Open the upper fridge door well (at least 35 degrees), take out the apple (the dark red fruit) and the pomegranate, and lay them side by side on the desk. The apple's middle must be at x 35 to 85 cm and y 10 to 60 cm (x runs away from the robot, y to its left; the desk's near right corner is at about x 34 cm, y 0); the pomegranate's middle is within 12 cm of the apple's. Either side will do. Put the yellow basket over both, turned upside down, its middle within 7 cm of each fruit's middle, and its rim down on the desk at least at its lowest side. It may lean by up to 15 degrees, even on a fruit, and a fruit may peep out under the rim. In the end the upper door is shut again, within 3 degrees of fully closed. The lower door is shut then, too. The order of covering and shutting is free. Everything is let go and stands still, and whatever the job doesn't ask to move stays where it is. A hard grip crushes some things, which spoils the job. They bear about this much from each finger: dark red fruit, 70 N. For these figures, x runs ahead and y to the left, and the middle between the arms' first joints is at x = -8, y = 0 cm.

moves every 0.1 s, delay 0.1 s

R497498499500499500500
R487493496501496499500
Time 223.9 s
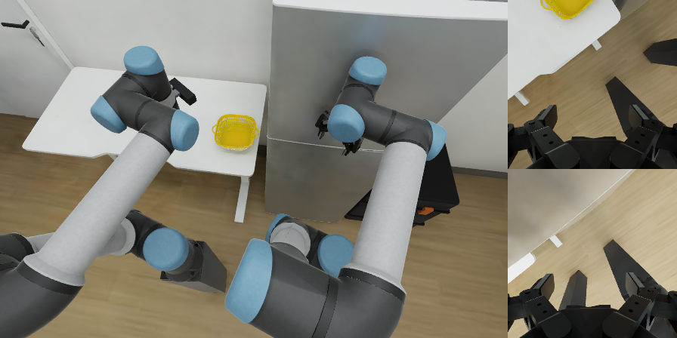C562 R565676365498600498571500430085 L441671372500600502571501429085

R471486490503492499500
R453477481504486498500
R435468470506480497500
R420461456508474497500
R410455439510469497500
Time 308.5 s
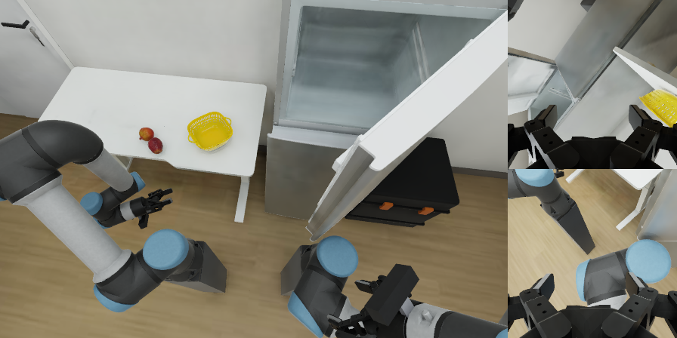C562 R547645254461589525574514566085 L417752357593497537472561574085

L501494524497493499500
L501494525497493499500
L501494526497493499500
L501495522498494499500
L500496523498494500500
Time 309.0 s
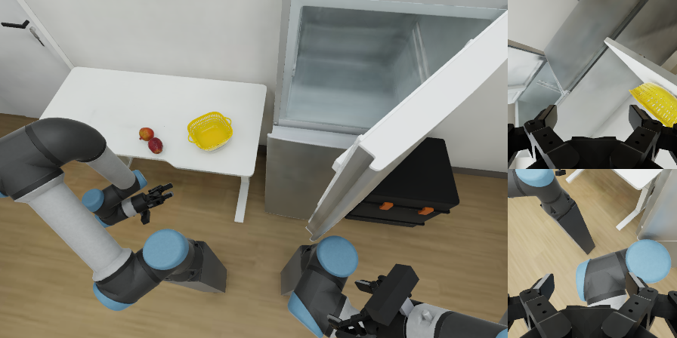C562 R547645254461589525574514566085 L417751364590497544468564570085

L500497523497494500500
L500498525497494500500
L500498526496494500500
L500498526496494500500
L500498527496494500500
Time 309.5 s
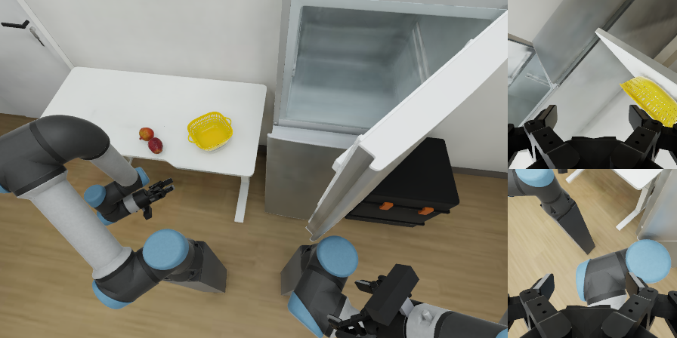C562 R547645254461589525574514566085 L417751370586498550463567565085

L500498527496494500500
L500498522497495500500
L500499521496495501500
L500500521495495501500
L500501523495495501500
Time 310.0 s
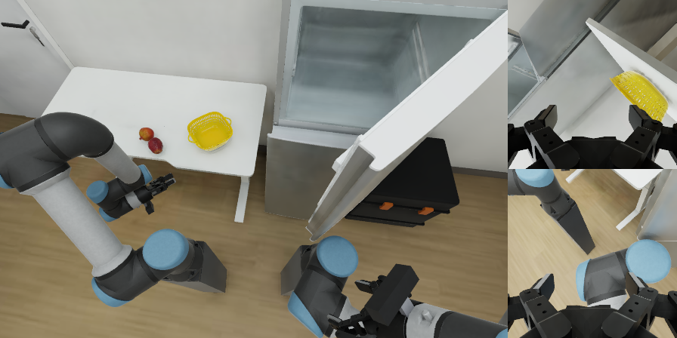C562 R547645254461589525574514566085 L416751377583500556460569560085

L499502525494495501500
L499503526494495501500
L499503526494495501500
L500503526494494501500
L500502521495496500500
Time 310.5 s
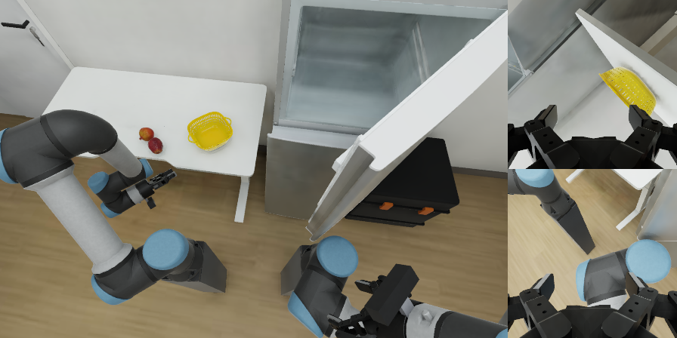C562 R547645254461589525574514566085 L416752384579504561456573553085

L500502521495496500500
L500502522495496500500
L500502523494496500500
L499503525494495500500
L499503526494495500500
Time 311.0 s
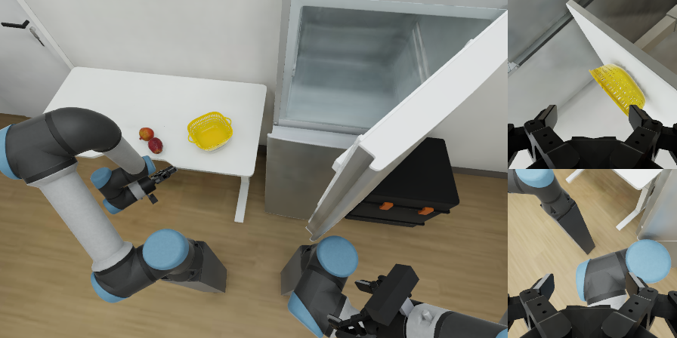C562 R547645254461589525574514566085 L415753390576508564454576546085

L499503526494495500500
L499503527494495500500
L500501522495497500500
L500501522495497499500
L500500522495497498500
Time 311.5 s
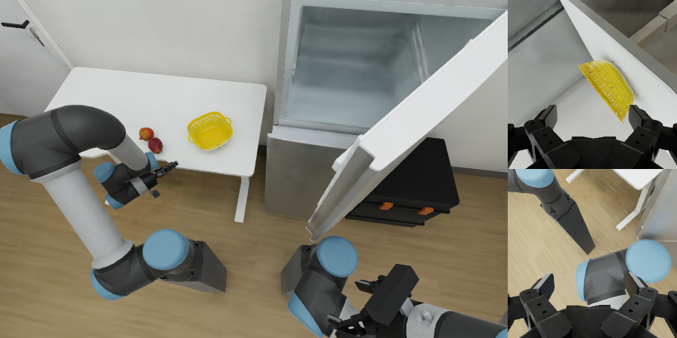C562 R547645254461589525574514566085 L414755397573512567452579538085

L500500524495497498500
L500500525494497497500
L501501526494496497500
L501501526494496497500
L501501525494497497500
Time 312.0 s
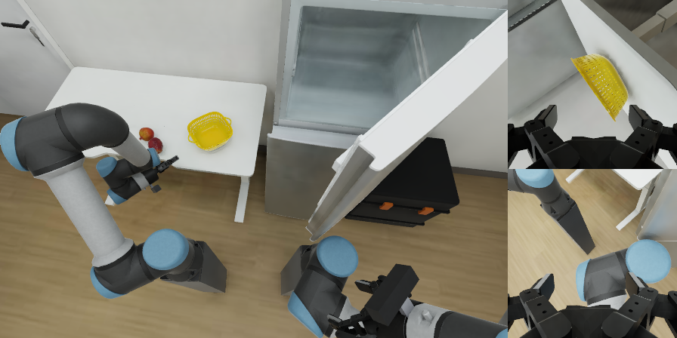C562 R547645254461589525574514566085 L414756404571514569453582531085

L501501523495497498500
L501500521495498497500
L501500519496498497500
L502499518496498497500
L502499516497498497500
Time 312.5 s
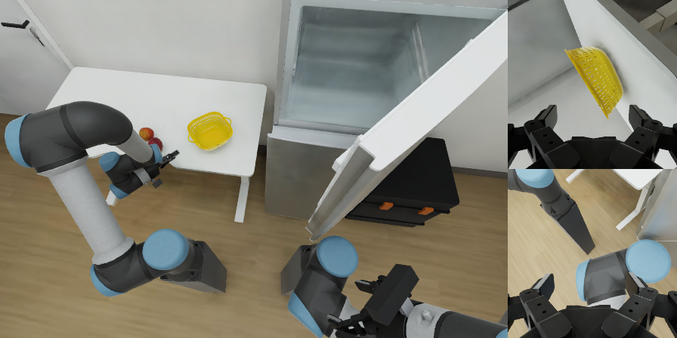C562 R547645254461589525574514566085 L414756410569516571454585525085

L502499515497499497500
L502499514497499497500
L502499513498499497500
L502498511498499498500
L502498510
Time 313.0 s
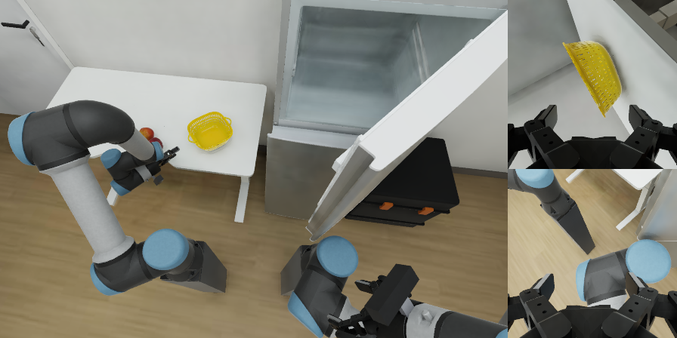C562 R547645254461589525574514566085 L413756414568516572457588521085

L502498509498500498500
L502498509
L502498508
L502499508499500498500
L502499507
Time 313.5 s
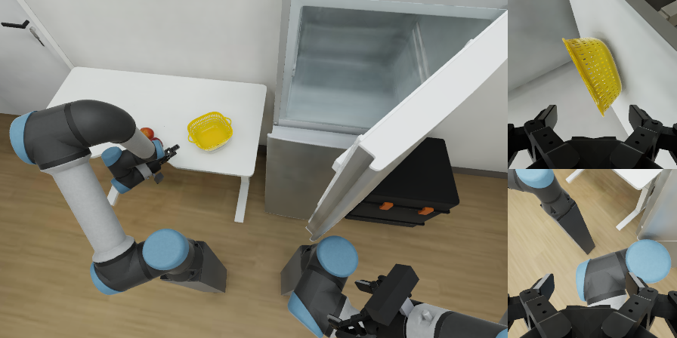C562 R547645254461589525574514566085 L413756416568517572458589519085

L502499507
L502499506499500499500
L502499506
L502499506
L502499506499500499500
